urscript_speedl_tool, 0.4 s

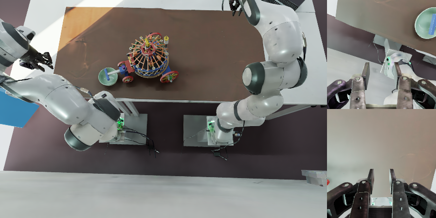R 406 767 750, 4 100 -1, 100 -4 -2, 28. L -593 774 417, 2 100 -2, 94 -1 33, 41. Camera 1142, 0 97 25, 100 0 0

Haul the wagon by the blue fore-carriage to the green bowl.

speedl(in_tool([0.000, 0.000, 0.000, 0.00, 0.00, 0.00]), a=5) # right
rq_move(176) # right
speedl(in_tool([-0.001, -0.037, 0.006, -0.02, 0.02, -0.17]), a=5) # left
rq_move(138) # left
